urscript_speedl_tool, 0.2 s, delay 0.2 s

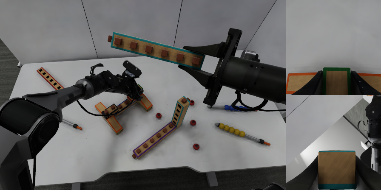R 91 278 268, -79 21 57, -24 76 -61, 31. L -30 623 433, 48 78 41, 65 0 -76, 31. Camera 704, -1 84 54, 100 1 0

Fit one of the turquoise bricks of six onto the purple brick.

speedl(in_tool([0.000, 0.000, 0.000, 0.00, 0.00, 0.00]), a=5) # right
rq_move(255) # right
speedl(in_tool([-0.005, 0.000, 0.010, 0.00, 0.00, 0.00]), a=5) # left
rq_move(255) # left
